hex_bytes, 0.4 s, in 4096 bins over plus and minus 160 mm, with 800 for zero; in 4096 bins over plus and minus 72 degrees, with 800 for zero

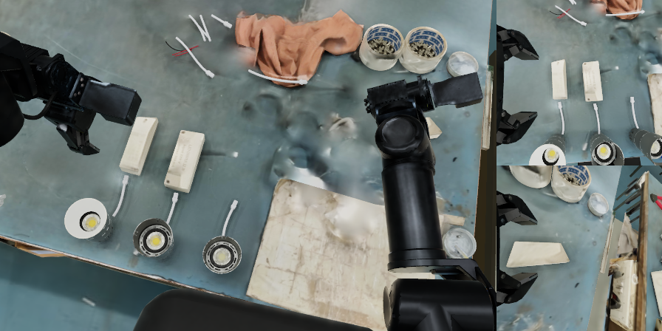R 362 798 426, 45 86 24, 13 20 -97, 77. L -242 694 353, 16 98 8, -31 13 -94, 84. Camera 847, 2 93 37, 100 -2 0

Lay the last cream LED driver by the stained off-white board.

7BD8539747FA8097FB508800800800800800800356
